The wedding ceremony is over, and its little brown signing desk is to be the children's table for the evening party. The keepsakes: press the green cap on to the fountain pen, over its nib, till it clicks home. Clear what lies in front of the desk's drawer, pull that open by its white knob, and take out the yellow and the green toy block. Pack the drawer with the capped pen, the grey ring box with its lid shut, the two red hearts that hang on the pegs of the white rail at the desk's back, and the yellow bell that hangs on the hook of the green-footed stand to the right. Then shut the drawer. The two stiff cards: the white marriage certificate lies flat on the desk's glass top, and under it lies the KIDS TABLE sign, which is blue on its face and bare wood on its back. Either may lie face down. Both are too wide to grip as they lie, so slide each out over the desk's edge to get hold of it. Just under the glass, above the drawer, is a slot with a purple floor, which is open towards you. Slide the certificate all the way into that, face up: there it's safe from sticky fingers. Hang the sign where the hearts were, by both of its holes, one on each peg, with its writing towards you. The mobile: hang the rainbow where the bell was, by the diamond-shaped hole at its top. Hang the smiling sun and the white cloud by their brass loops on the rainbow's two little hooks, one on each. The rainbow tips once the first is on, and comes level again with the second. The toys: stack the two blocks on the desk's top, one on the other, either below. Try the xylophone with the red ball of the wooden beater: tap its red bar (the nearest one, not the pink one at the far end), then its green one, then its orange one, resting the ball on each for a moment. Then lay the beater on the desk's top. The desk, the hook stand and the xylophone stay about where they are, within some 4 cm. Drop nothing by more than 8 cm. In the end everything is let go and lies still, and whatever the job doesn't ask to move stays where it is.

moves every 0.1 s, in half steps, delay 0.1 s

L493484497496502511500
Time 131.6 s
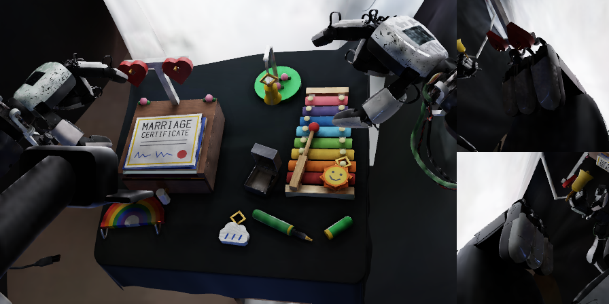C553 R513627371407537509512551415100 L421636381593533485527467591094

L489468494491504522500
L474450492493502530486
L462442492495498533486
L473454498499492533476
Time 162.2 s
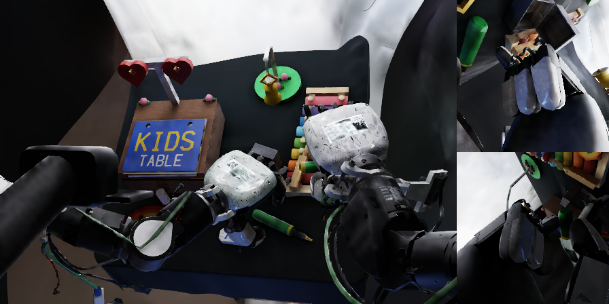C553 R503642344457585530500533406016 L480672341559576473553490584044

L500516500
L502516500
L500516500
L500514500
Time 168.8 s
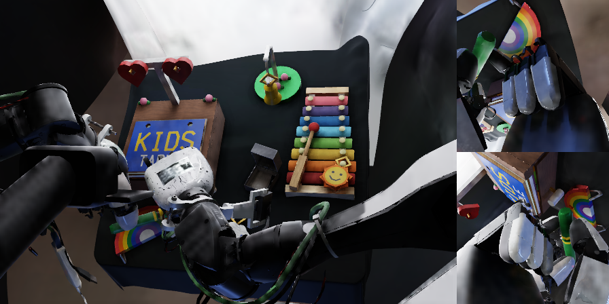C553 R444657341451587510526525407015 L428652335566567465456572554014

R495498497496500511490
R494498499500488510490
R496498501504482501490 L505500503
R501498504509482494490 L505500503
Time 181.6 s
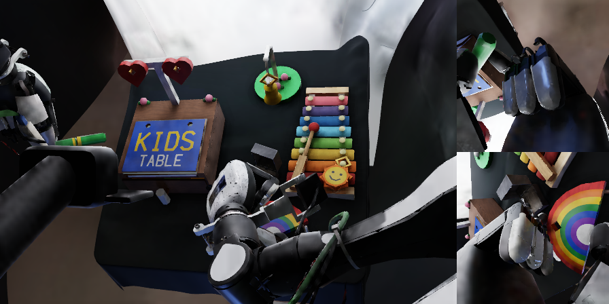C553 R484668339530595514536502407065 L394638368566566464458572555013

R562516496501504492490
R532506499
R512498500
R503492504
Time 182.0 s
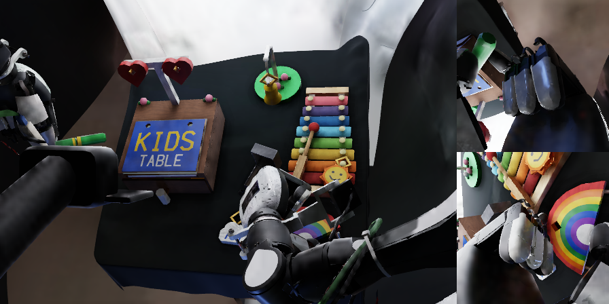C553 R494672337534594511534499406065 L394638368566566464458572555013

R500492502
R498494502
R498494502
R498496502
R498496500
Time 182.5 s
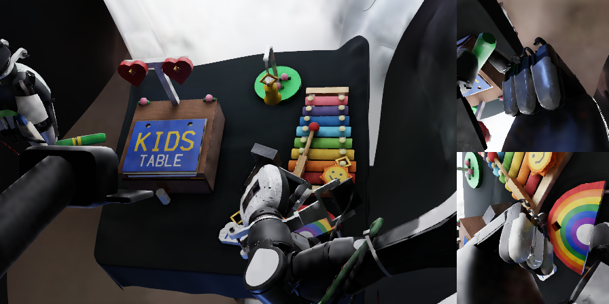C553 R494672338534593512534500406065 L394638368566566464458572555013

hold
hold
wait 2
R500502502502498502490
R498506500505498503490
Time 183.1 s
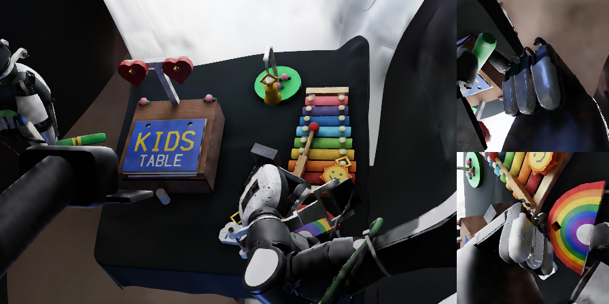C553 R494671338533594513534501406065 L394638368566566464458572555013

R500514500
R502520498
R502514498498500498520
R500506498498500500520
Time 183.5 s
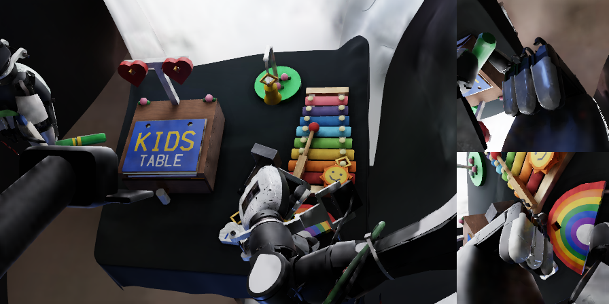C553 R493672338532594515535503406065 L394638368566566464458572555013

R498504498498500500515
R500504498500500500509
R500504498500500500507
R498504498498500500506
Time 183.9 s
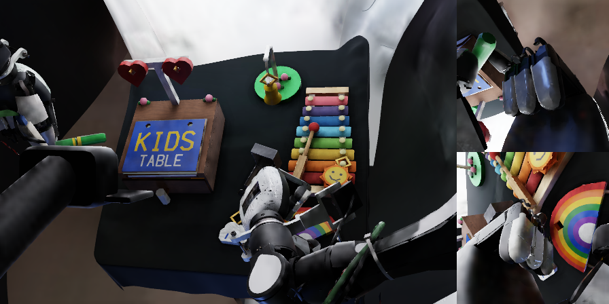C553 R493672338532594515535503406071 L394638368566566464458572555013

R498504498498500500505
R500502500500500500505
R500500500500500500505
R500500500500500500505
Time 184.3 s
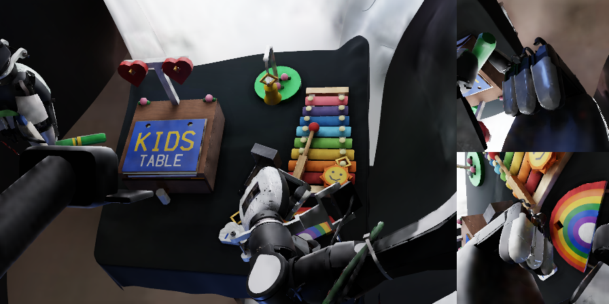C553 R493673338532594515535503406072 L394638368566566464458572555013

R500500500500500500505
R500474500500500500505
R500446500500500500505
R463440512502480498500
R429448526503460493500
R390462522505444495487
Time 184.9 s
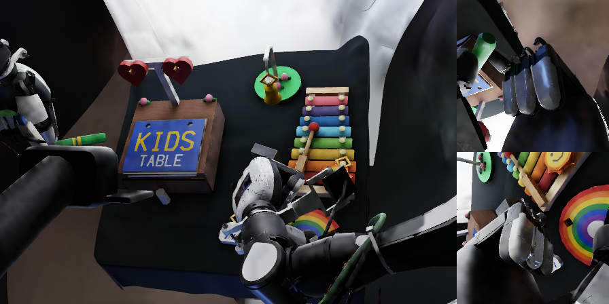C553 R491665340535592517542501409073 L394638368566566464458572555013

R365468516508436497487
R355474516512434496479
R351478521513438496482
R354480524517440495484
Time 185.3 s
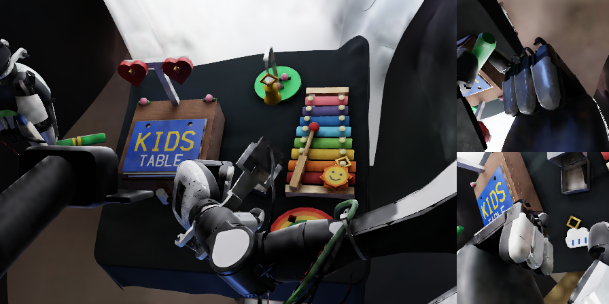C553 R467659344529588537576502435057 L394638368566566464458572555013

R352480527520440497492
R373502529517444493500
R394520532517450491500
R428532528513464492500
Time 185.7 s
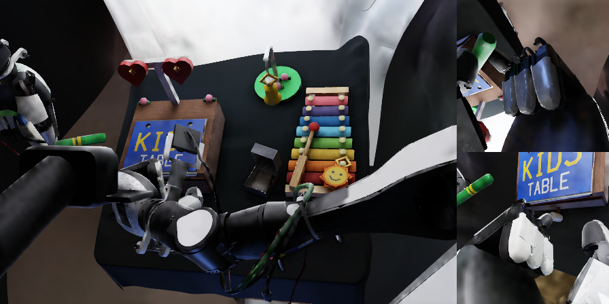C553 R442656351515580558595504470045 L394638368566566464458572555013

R455536524509474492500
R478524512503486495500
R492510503500494498500
hold
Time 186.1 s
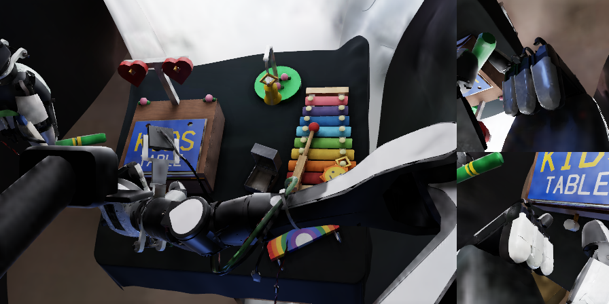C553 R434661355509576564599501485045 L394638368566566464458572555013

hold
hold
hold
R501518506
R504536512
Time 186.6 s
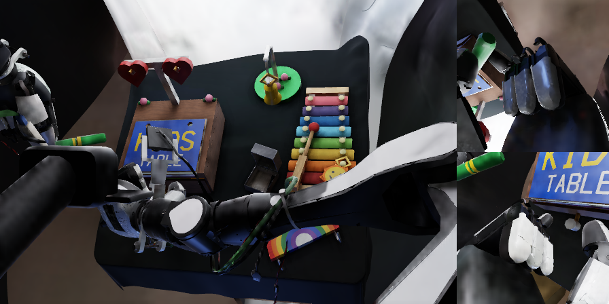C553 R434661355508576564599501486045 L394638368566566464458572555013

R504546513
R502546512
R499526506502500498460
R498510502502500498460
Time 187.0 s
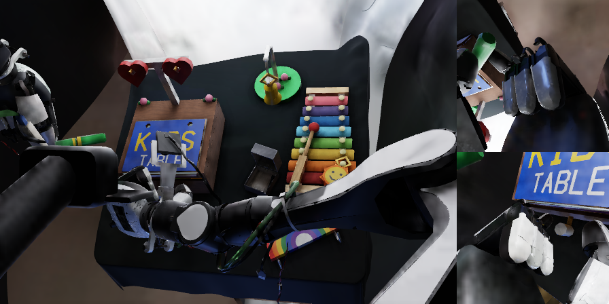C553 R435668357509576564599501485038 L394638368566566464458572555013

R498502498500500500474
R498500498500500500491
R500500500500500500491
R500500500500500500491
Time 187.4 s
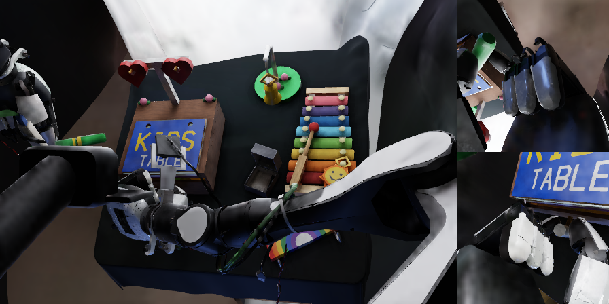C553 R434669357509576565599500486014 L394638368566566464458572555013

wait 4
R497500472
R493500444
R489500423
R486500413
R486500413
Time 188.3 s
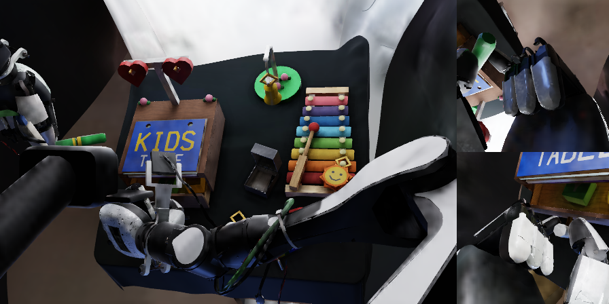C553 R433669348510575566599500485014 L394638368566566464458572555013

R488500415
R489500431
R490500443
R493502457
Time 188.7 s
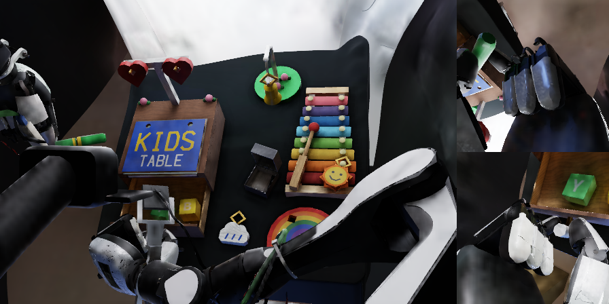C553 R431669335510575566599500485014 L394638368566566464458572555013

R494502464
R496500478498500500529
R498500488498500500529
R499502492498500500520
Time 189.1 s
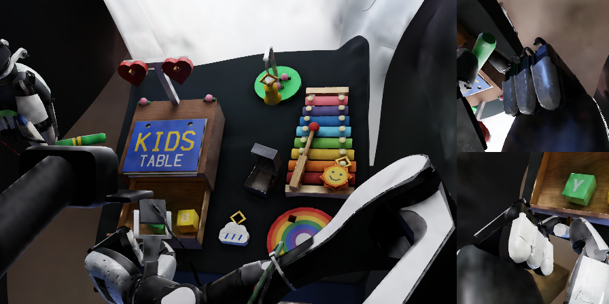C553 R431669330510575565599500485019 L394638368566566464458572555013

R499500496498498500513
R499500496498498500509
R500500498500500500506
R500500498500500500505
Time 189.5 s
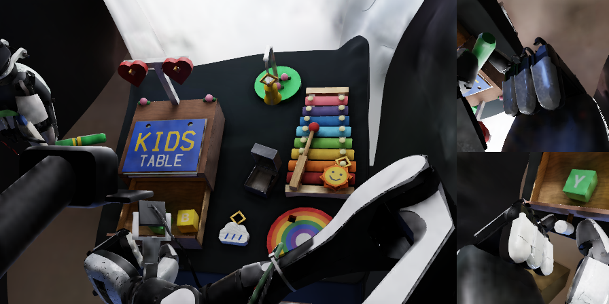C553 R431669330510576565599500486031 L394638368566566464458572555013

R500500500500500500505
R500500500500500500505
R499470494500500500505 L516502499519510503491
R498440488 L532502499536518506491
R529418503489512506500 L553506487554528507491
R565412526481526509500 L561512476566534509491
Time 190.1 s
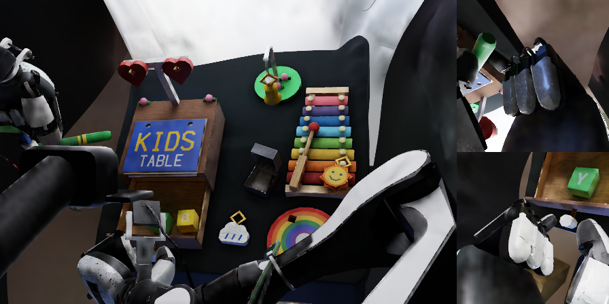C553 R431664327510578562599499485031 L398638370561574473459560569013

R613436546478536502500 L567516465571542511491
R639462554475538494500 L565518455571544513491
R651482556474540492500 L565518463563546512491
R655490553476544492500 L565518467553546512491
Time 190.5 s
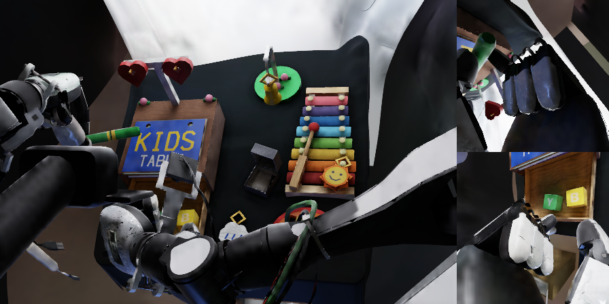C553 R449654332520588543594496466032 L411639369553585503476512596013

R658488547478546491500 L555518479546542509491
R656484539479546493500 L544520485544538511492
R656480525481548495500 L535522478542538511492
R658478514483552497500 L534524470541540514492
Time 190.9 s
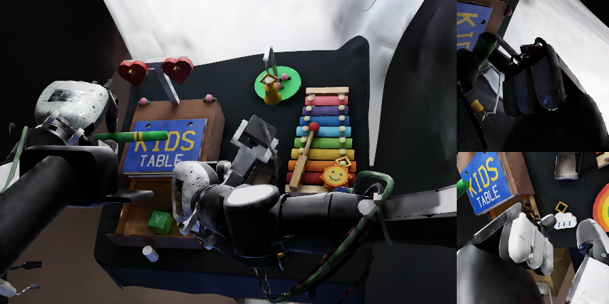C553 R476653338533592520581483445032 L422638368553582522503472596013

R658480502485552496500 L535538443540546522492
R657482492485550496500 L542550422541548528492
R656484486487550496500 L533564430531530537492
R658486484489552496500 L522570448523512543492
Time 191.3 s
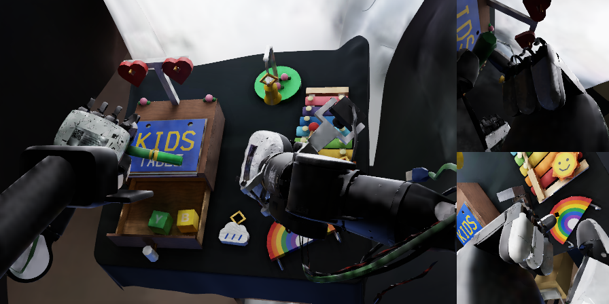C553 R502649337538593499562474426032 L429642360546582535539446575012

R643488482491548495500 L523554468515504528492
R629490481493542497500 L527540477507500517492
R595492484494532499500 L518524487503500508492
R571494486496526499500 L515512491
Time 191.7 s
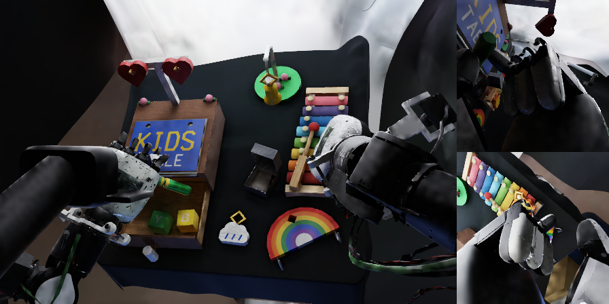C553 R525648333538591483541467415032 L431651355529586543552448568012

R541496491498514498500 L505504495
R518498497
R506498499
R504500501
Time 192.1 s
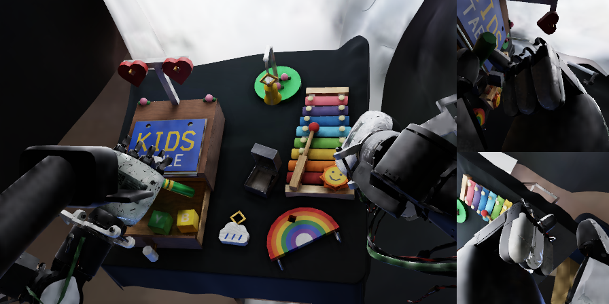C553 R532647332537591479534466412032 L432651355529585543552448568012

hold
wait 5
L498508500497506494492
L496516499496512490492
L490522500497512492492
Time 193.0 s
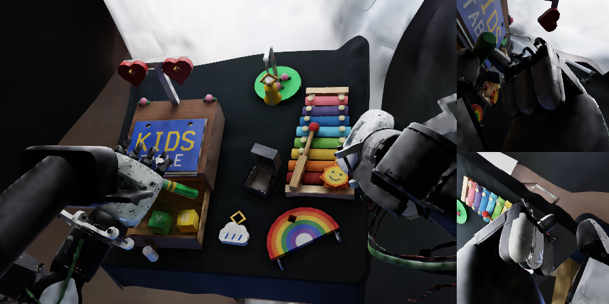C553 R532647332536591479534466412032 L433652354535584541552446567012

L484522503497512492492
L485526505497510492492
L485530505499508494492
L488534504
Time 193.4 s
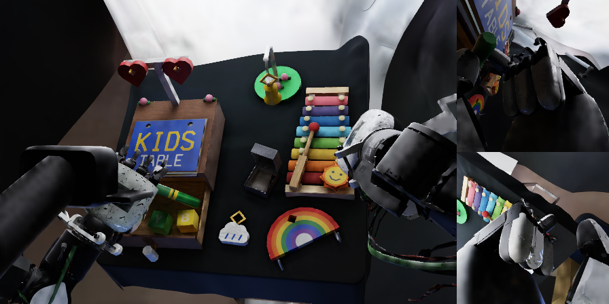C553 R532647332536591479534466412032 L432657354544583535553444564012

L492536503
L502526498498500500517
L504512497498500500517
L504504497498500500512
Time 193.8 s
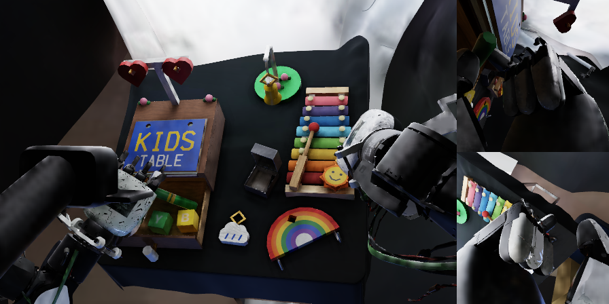C553 R532647332536591479534466412032 L430661354544582535554444563013

L502502498498500500507
L502502500500500500506
L500502500500500500505
L500502498500500500505
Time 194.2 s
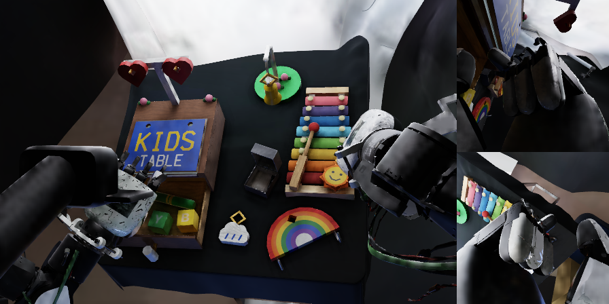C553 R532647332536591479534466412032 L430662354544582535554444563017

hold
hold
hold
L501468504
L503436506501502504500
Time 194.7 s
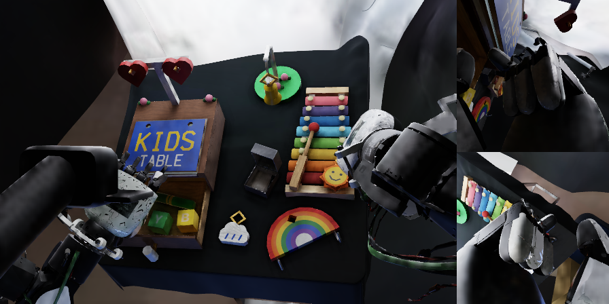C553 R532647332536591479534466412032 L431662354544583534554445563018

L518408521505508530508
L529398540509512555508
L533398553511518557518
L531400562511520553517
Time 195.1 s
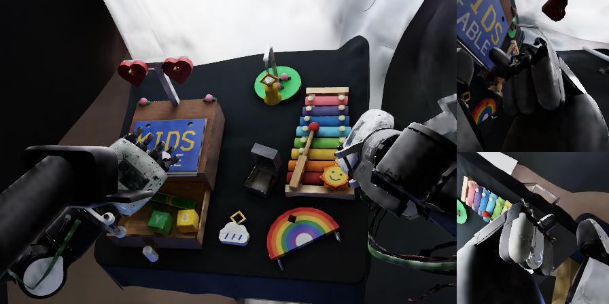C553 R532647332536591479534466412032 L435648358524591535570459558022

L513410569510520549523
L513414569509526541519
L501426565511528533522
L495436558512530524517
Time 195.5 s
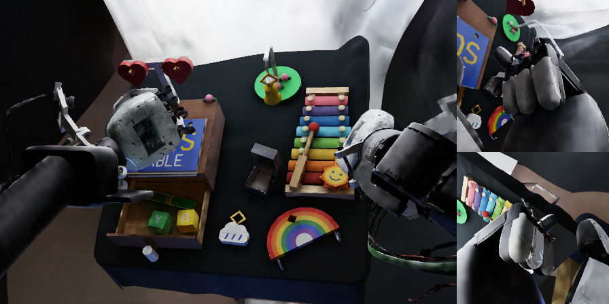C553 R532647332536591479534466412032 L439633370496592540589485542041

L475450559522534525519
L465460560522538523515
L464482540516522512511
L466494530510512498510
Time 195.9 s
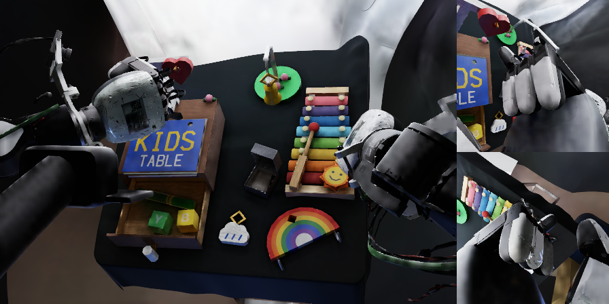C553 R532647332536591479534466412032 L437623380491584554598499518055

L471502523512512500508
L470508529521520505506
L468508540529526505505
L468520538529524503505
